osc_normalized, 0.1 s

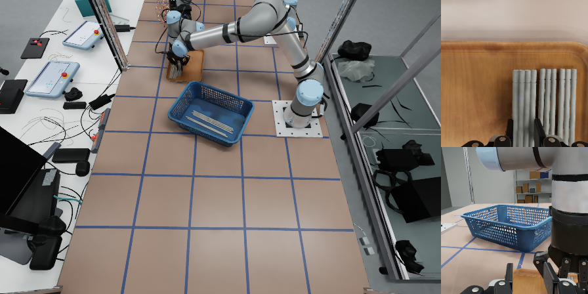R 612 -81 158, -21 97 -14, 98 21 -5, 35. L 673 32 34, 1 7 -100, 100 -4 0, 24. Camera 459 1128 1024, -3 -48 -87, -100 0 4

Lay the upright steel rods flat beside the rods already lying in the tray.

[0.000, 0.000, 0.000, 0.000, 0.000, 0.000, 0.18, 0.000, 0.000, 0.000, 0.000, 0.007, -0.003, 0.12]
